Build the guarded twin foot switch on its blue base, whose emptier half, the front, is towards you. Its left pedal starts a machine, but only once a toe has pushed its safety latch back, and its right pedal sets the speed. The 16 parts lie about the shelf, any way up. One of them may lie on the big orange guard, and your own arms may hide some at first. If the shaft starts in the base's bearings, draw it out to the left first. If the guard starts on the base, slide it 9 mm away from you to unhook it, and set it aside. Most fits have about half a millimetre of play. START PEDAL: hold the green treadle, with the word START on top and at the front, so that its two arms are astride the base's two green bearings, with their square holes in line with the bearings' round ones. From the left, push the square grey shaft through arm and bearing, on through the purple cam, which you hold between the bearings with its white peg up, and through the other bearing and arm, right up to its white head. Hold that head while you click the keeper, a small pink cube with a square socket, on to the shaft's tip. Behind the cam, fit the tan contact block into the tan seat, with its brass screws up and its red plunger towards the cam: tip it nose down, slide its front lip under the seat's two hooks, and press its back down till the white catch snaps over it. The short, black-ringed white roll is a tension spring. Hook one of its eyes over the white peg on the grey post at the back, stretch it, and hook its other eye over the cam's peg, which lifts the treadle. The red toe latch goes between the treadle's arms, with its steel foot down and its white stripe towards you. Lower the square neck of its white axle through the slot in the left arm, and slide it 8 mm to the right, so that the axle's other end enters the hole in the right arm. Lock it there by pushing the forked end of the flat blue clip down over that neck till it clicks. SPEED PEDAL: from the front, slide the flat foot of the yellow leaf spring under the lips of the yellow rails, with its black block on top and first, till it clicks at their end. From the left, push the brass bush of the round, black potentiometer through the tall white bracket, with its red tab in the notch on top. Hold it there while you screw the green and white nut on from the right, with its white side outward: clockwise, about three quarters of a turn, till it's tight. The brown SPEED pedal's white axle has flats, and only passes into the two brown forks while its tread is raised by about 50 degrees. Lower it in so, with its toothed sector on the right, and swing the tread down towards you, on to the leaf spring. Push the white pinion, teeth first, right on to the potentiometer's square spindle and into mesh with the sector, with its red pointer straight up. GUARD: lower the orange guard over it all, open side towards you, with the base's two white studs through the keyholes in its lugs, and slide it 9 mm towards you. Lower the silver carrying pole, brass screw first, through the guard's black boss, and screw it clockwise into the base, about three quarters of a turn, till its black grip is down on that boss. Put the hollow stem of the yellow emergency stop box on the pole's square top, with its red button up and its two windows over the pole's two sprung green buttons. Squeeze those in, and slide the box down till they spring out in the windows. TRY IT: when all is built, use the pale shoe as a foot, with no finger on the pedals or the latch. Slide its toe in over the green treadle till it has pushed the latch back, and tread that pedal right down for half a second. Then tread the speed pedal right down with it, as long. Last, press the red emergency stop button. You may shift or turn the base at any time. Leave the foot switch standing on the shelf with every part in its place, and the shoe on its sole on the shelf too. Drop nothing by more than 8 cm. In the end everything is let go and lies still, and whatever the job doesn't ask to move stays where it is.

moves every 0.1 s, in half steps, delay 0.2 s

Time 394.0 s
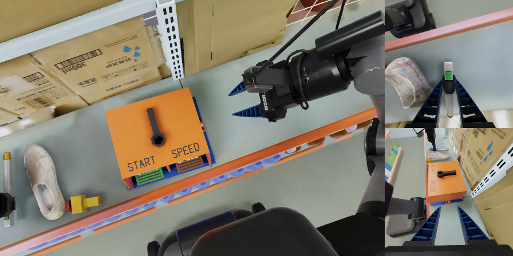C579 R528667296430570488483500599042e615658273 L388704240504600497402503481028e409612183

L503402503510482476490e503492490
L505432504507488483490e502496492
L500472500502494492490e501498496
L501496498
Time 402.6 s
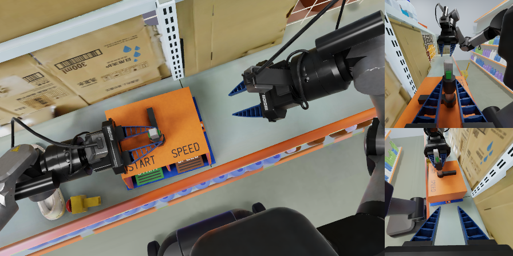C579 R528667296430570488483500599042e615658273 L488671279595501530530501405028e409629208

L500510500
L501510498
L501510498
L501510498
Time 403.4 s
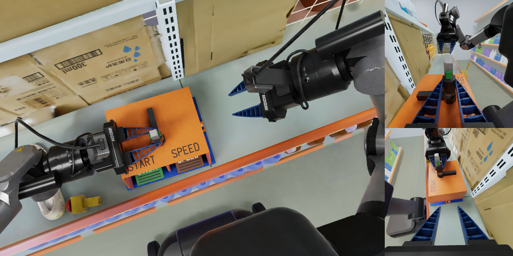C579 R528667296430570488483500599042e615658273 L488674279596501530530501404028e410632209

L502504501
L502504501
L500504500
L500504500
L500504500
L500504500
L500504500
L500504500
L500504500
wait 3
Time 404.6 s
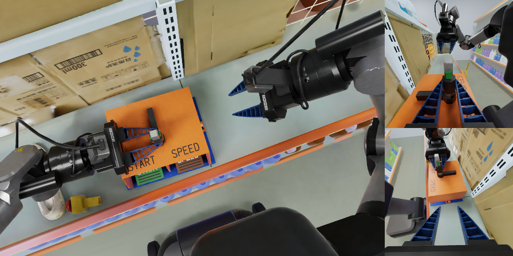C579 R528667296430570488483500599042e615658273 L488675279596501530529501404028e410632209

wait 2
L500498500500500500517
L500498500500500500517
L500498500500500500515
hold
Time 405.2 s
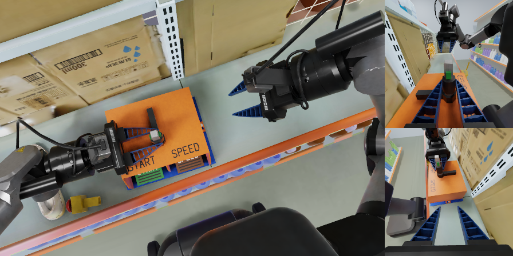C579 R528667296430570488483500599042e615658273 L488675279596501530530501404035e410632209

hold
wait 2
L488498498
L477500493
L471502493
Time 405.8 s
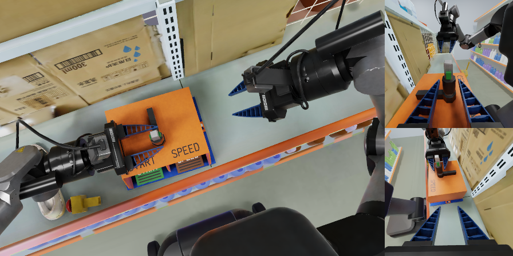C579 R528667296430570488483500599042e615658273 L488675279596501530530501404044e410632209

L471504491
L469504490
L469504490
L473504492
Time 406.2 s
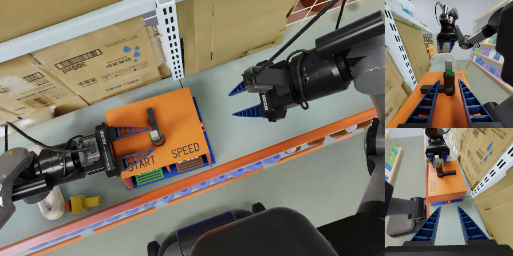C579 R528667296430570488483500599042e615658273 L482674277596501529529501404044e409631207

L474508490499498504506
L473510487498500508506
L471508487496500507500
L472506489498500508500
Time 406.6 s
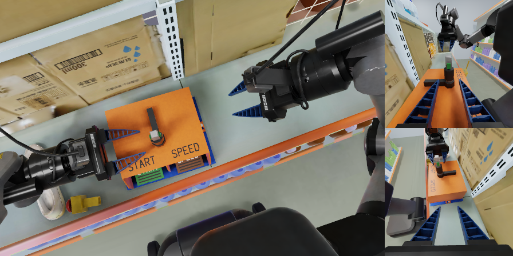C579 R528667296430570488483500599042e615658273 L478675276595503530530501405048e408630205

L473508487497500510500
L474506488497500510500
L476504490498500508500
L476506490498500508506e495500482
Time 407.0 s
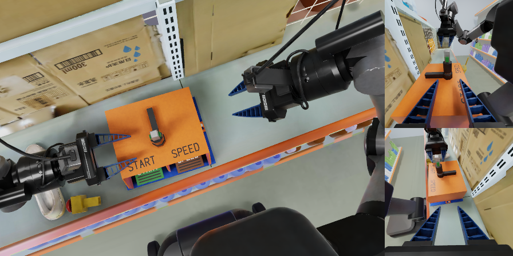C579 R528667296430570488483500599042e615658273 L472677273595509529530500404049e408628202

L474508488498500508506e496498480
L471508487500498508500
L473510487497498510500
L473508487497500510500
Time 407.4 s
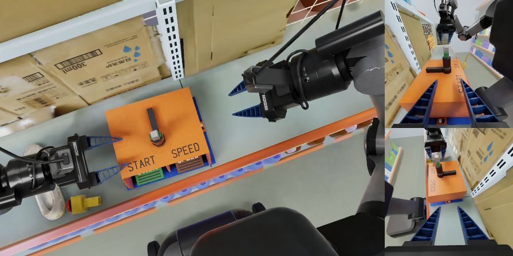C579 R528667296430570488483500599042e615658273 L467678270594515529530501405055e407626199

L476506488498500508500
L476506488498500508500
L485504493
L485504495498500506507
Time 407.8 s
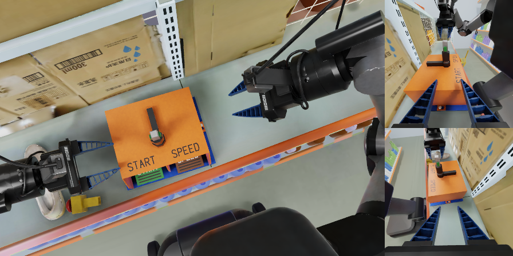C579 R528667296430570488483500599042e615658273 L462679268593522529530500405055e407624197

L485506493498500506507
L483504493498500506500
L486504491498500506500
L485504493
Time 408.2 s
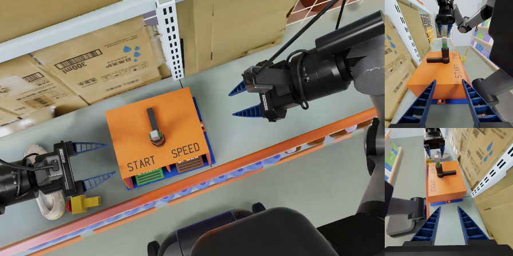C579 R528667296430570488483500599042e615658273 L459680267592525529530500405061e407623196

L487504494499500504500
L489504495
L489502495499500504500
L491504495
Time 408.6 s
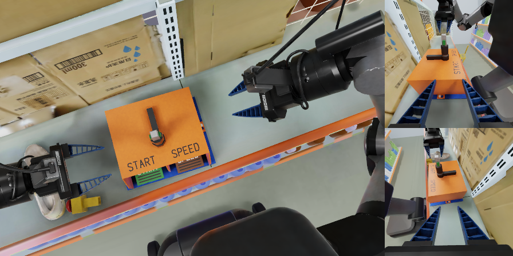C579 R528667296430570488483500599042e615658273 L457681265592528529530500405061e407622195

L490502497499500504500
L491504495
L491502495499500504500
L491504495
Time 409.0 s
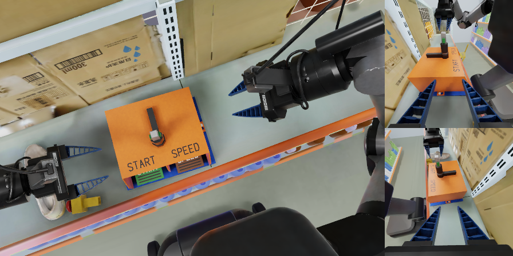C579 R528667296430570488483500599042e615658273 L455681265591530528530500405061e407622194

L490502497
L491504495499500504500
L491504495
L491502495
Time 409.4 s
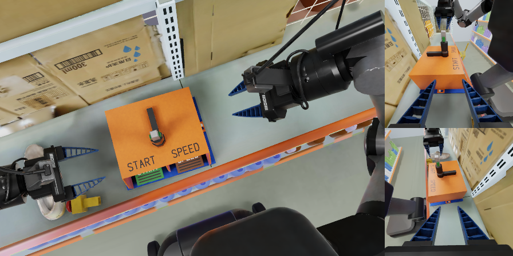C579 R528667296430570488483500599042e615658273 L453682264590532528530500405061e407621193

L493502496499500504500
L494504498
hold
hold
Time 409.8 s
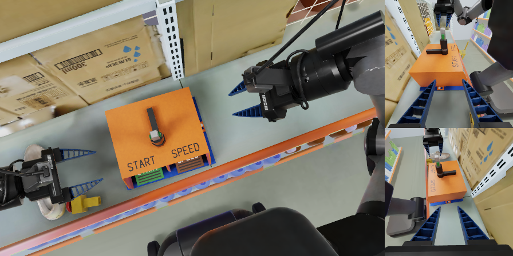C579 R528667296430570488483500599042e615658273 L452682263590534528530500405061e407621193

hold
R496498499502498501500e497498503
R485494495502490501500e485494514
R468488490502482501500e468486528
R450482484503474499500e454476540
R442478478503466497500e441466549
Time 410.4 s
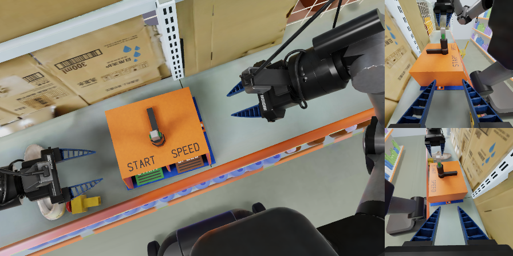C579 R527667296431571485479500598042e613657275 L452682263590534528530500405061e407621193

R437474474506460495500e429456551
R434470471508458494500e424444549
R436470470509458490500e419432546
R442470471512458487500e417422539
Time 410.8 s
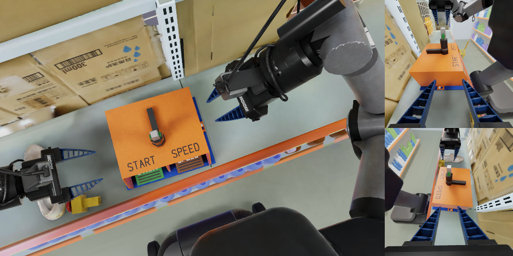C579 R514663290440573469452498588042e600648285 L452682263590534528530500405061e407621193

R449470476516462484500e418416529
R458470481518466483500e423414518
R465472485518470483500e432416508
R474474490517476485500e441422500
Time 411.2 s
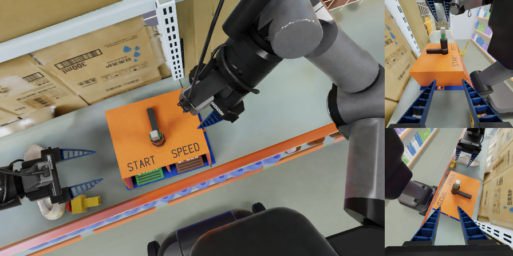C579 R504658285458582462430497571042e585633291 L452682263590534528530500405061e407621193

R481476494517482486500e453434496
R486480498514488490500e466450494
R492486500508492494500e478468495
R496494499e490486497
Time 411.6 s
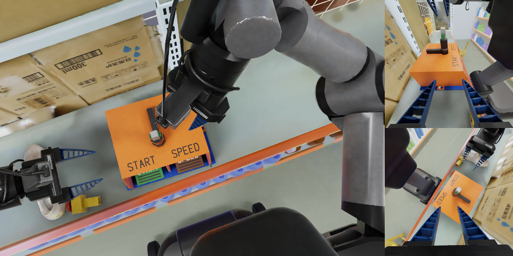C579 R501654284470589466421497562042e576622291 L452682263590534528530500405061e407621193

hold
hold
hold
hold
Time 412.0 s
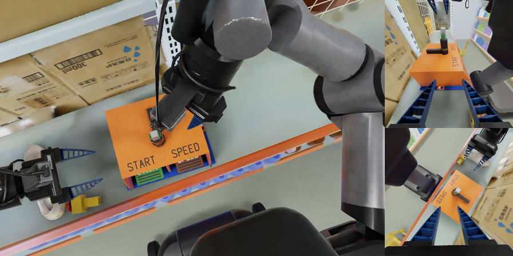C579 R500653284472590467420497560042e573618290 L452682263590534528530500405061e407621193

hold
R491502495503498497500e488492498
R469510484512490489500e457474491
R450518474526484479500e421452477
R442524471538480472500e401436461
R446522479544482472500e401432448
R460514494543486476500e418440447
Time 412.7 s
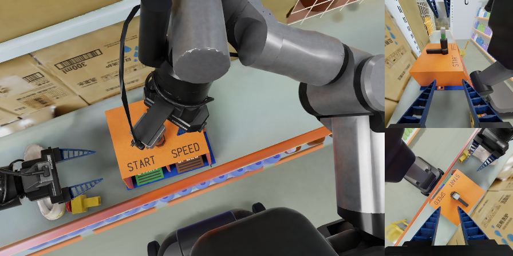C579 R491657279487597480414500551042e561611286 L452682263590534528530500405061e407621193

R477506501530492484500e448460459
R491500503513496493500e477482480
hold
hold
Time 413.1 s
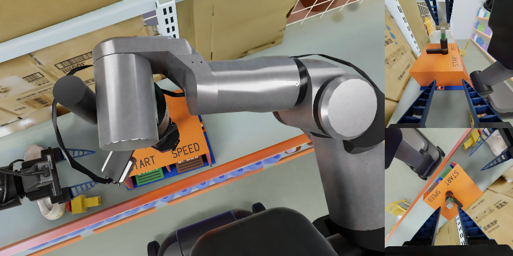C579 R486659278499600499411500545042e549602279 L452682263590534528530500405061e407621193

hold
hold
R500512500
R500524500
R502532501
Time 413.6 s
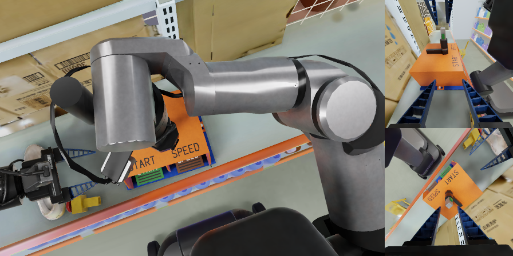C579 R486659279500600500411500545042e549602279 L452682263590534528530500405061e407621193

R502534501
R501532503
R501528503500498500500
R502520501
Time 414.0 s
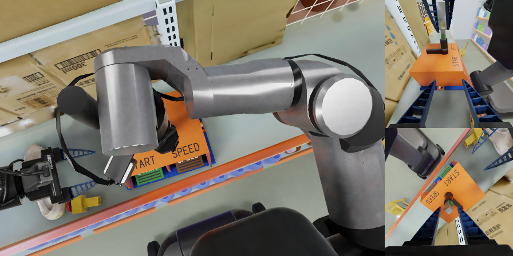C579 R486665279500600500411500545042e549604280 L452682263590534528530500405061e407621193

R502518501
R501520503
R503520503
R502518501
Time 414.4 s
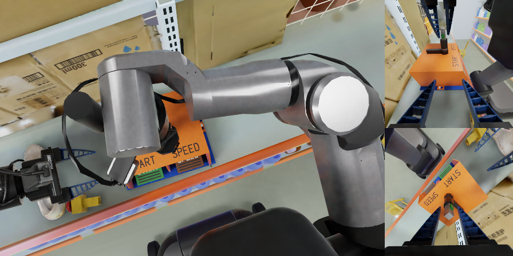C579 R485669279500600500410500544042e549606281 L452682263590534528530500405061e407621193

R502518501
R502516501
R502514501
R501512503
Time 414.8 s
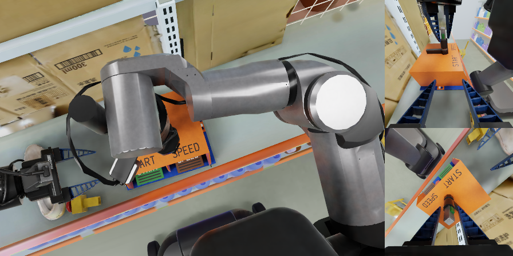C579 R486671279500600500410500544042e550608282 L452682263590534528530500405061e407621193

R501514503
R502512501
R502512501
R500512500
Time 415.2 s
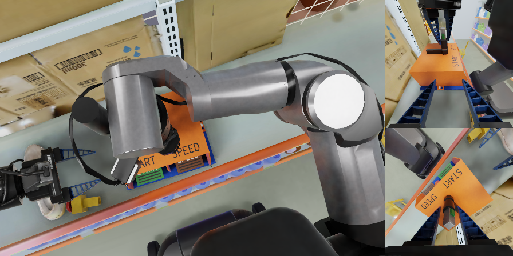C579 R486673279500600500410500544042e550609282 L452682263590534528530500405061e407621193

R502512501
R502510501
R500506500500502500460
R499504502500502500460
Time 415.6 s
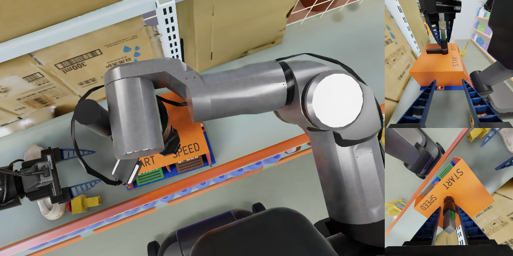C579 R486675279500600500410500544042e550609283 L452682263590534528530500405061e407621193

R500502500500500500472
R500502500500500500473
R500502500500500500473
R500504500500544500490
R500504500500590500490
R500504500498604499490
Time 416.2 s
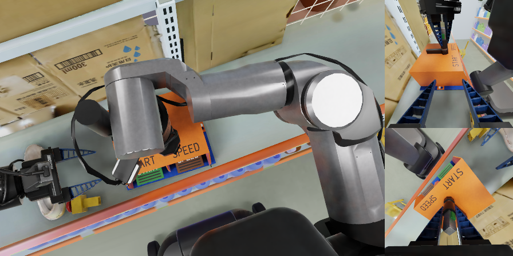C579 R486676279500600500414500551028e550609282 L452682263590534528530500405061e407621193

R500504500498604499490
R500504500500602500490
R500504500500602500490
R502504501500602500490
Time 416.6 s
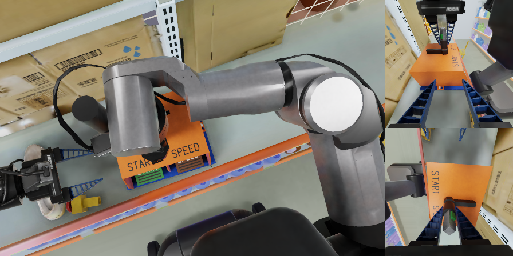C579 R486676279499600500473500596028e549607281 L452682263590534528530500405061e407621193

R502504501500604500490
R502504501498602499490
R502504501498602499490e499506502
R500504500498604499490e501510504
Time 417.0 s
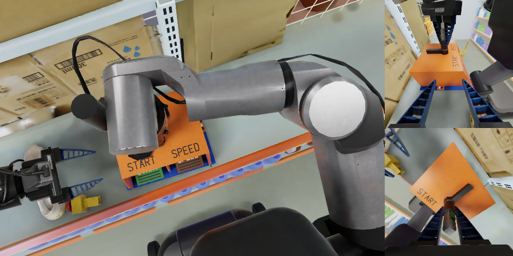C579 R486676279499600500548500588028e549605280 L452682263590534528530500405061e407621193

R500504500498602499490
R500504500498602499490
R501504498500604500490
R501504498500604500490
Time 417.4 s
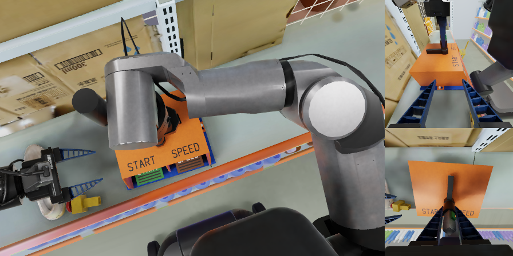C579 R486676279500600500596500527028e549605280 L452682263590534528530500405061e407621193

R501504498500602500490e506508506
R500504500499602502490e508512509
R501504498497600501490
R500504500497602501490
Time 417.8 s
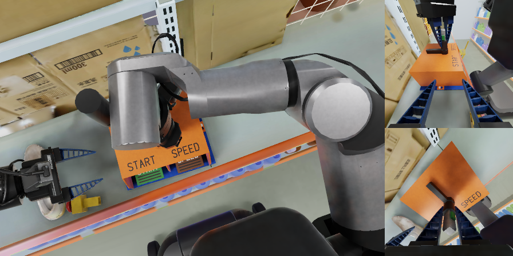C579 R486677279500600501587500451028e550603280 L452682263590534528530500405061e407621193

R500504500500602500490
R500502500500604500490e503504503
R500502500500602500490e505510506
R500504500498602499490
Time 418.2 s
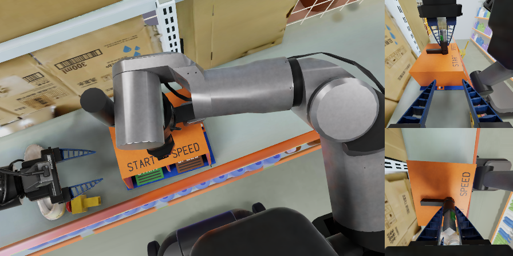C579 R486677279500600500527500404028e552602280 L452682263590534528530500405061e407621193

R500504500500602500490
R500504500500604500490
R502504501500602500490e502498501
R500504500500558500490e501506504
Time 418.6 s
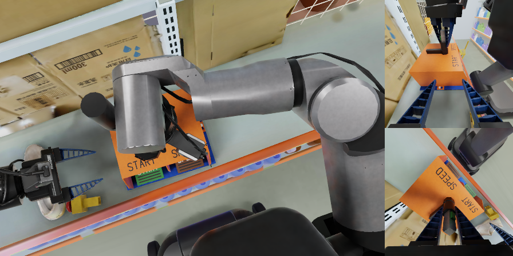C579 R486677279500600500442500418028e552601280 L452682263590534528530500405061e407621193

R501502498499512502471
R500502500500500500471
R500502500498500499471
hold
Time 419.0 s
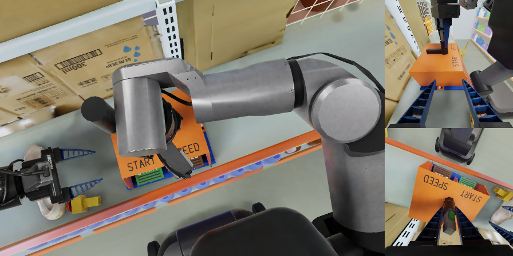C579 R486677279500600501424500435030e552601280 L452682263590534528530500405061e407621193

hold
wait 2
R500502500500502500515
R500502500500502500515
R501502498500500500513
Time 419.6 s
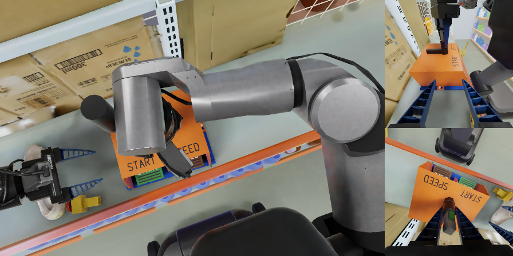C579 R486677279500600500424500435030e552601280 L452682263590534528530500405061e407621193

hold
hold
hold
hold
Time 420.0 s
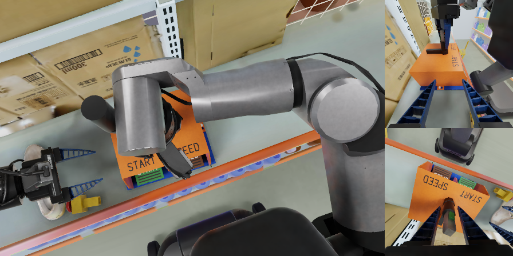C579 R486678279500600500424500435043e552601280 L452682263590534528530500405061e407621193

R499488502
R499476502
R500466500
R500466500
R497466501
R497470501e500502500
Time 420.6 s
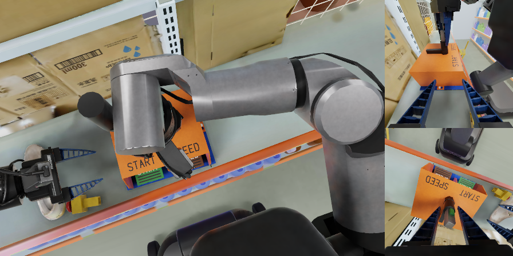C579 R486673279500600500424500435043e552600279 L452682263590534528530500405061e407621193

R497470501e499502502
R499472497
R499470497
R498466499
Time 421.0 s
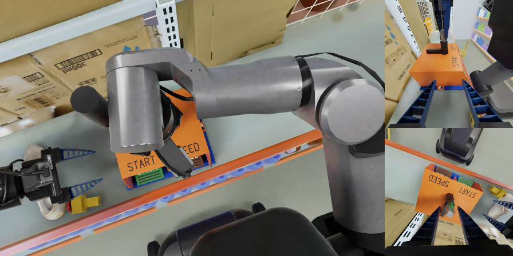C579 R486668279500600500424500435043e552599279 L452682263590534528530500405061e407621193

R498466499
R498470499
R496482499500454500500
R496492499500406500500
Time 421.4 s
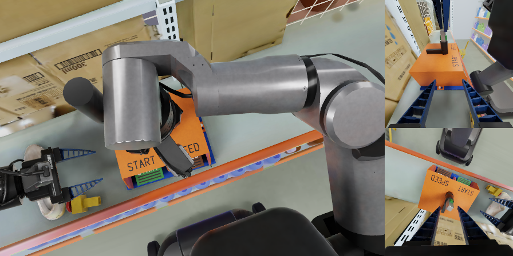C579 R486662279500600500424500435043e552598278 L452682263590534528530500405061e407621193

R499500497499394502500
R501502498499394502500
R501500498500394500500
R500500500501394498500
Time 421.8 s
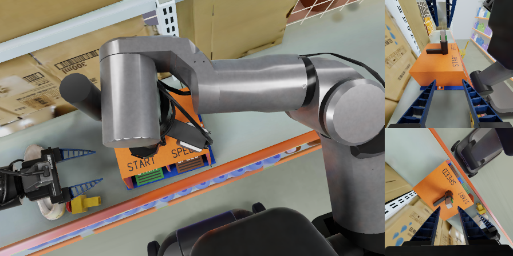C579 R486661279499600501489500401043e551600279 L452682263590534528530500405061e407621193

R499500497500394500500
R499500497498394499500
R500500500498394499500
R498500499500394500500
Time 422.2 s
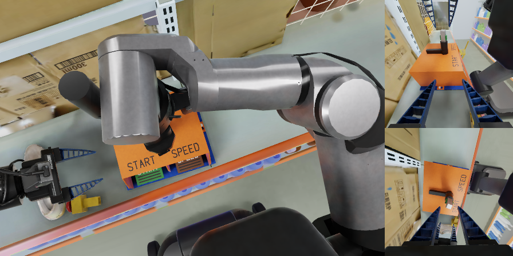C579 R486661279500600501557501418043e550602280 L452682263590534528530500405061e407621193

R499500497500394500500e495496496
R499500497500394500500e495492494
R499498502502396501500
R500498500502396501500
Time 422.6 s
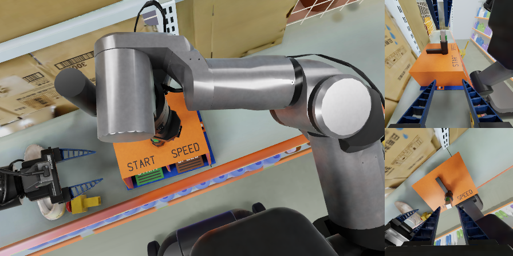C579 R486661279500600500600500496043e548604280 L452682263590534528530500405061e407621193

R499498497500394500500
R499500497500392500500
R499500497500394500500e497492495
R501500498501394498500e499488496
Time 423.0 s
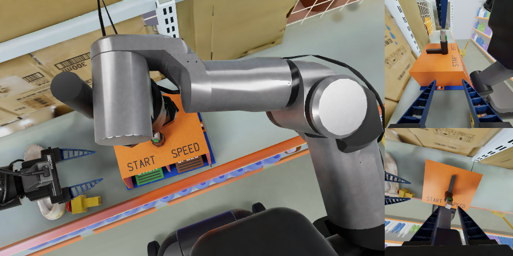C579 R486661279499600500572500569043e547605279 L452682263590534528530500405061e407621193

R501496504503442499500
R500498500500488500500
hold
hold
